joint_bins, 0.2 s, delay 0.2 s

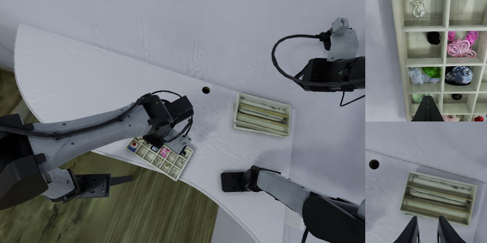R joints -14 76 98 -84 -5 -11, 268 -359 313, 47 -2 -88, -3 -100 1, 19. L joints -60 106 77 -60 0 63, 170 16 68, 0 -1 -100, -84 54 0, 0. Camera 43 -16 668, 29 -8 -95, -2 -100 7

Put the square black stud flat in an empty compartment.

128 128 128 128 128 128 50 119 132 130 130 128 120 0
